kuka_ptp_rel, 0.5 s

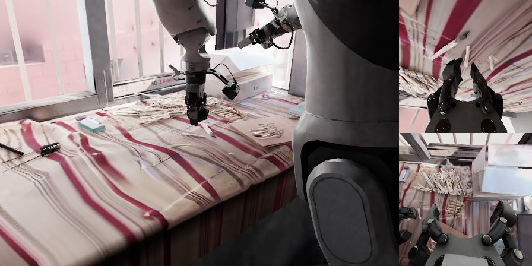R joints -89 -80 94 -127 -76 -3 63, 459 -243 224, 82 13 -56, 14 -99 -3, 121. L joints -2 -82 34 -75 65 -51 -17, 390 49 49, -1 -1 -100, -60 80 0, 17. Camera -286 621 397, 69 -60 -40, -65 -76 1

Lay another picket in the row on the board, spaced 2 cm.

L: PTP_REL {A1 -4.10, A2 -3.68, A3 8.68, A4 1.19, A5 6.10, A6 4.53, A7 12.16}
L: GRIP(18.1)
